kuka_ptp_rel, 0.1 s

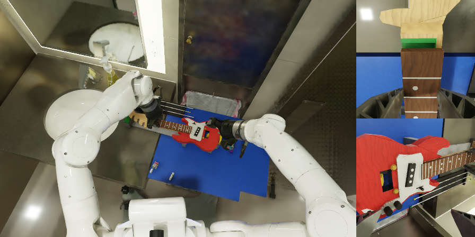R joints -94 50 82 -116 1 -36 5, 424 -211 202, 40 46 -79, 23 79 57, 67. L joints -25 -79 43 -59 120 -11 71, 508 19 99, -6 -25 -97, 97 -26 0, 35. Camera 40 -39 1083, 44 -2 -90, -2 -100 1

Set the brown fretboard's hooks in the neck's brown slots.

R: GRIP(67.1)
L: PTP_REL {A1 -0.18, A2 -0.02, A3 -0.06, A4 -0.13, A5 -0.04, A6 -0.21, A7 0.09}
L: GRIP(0.0)
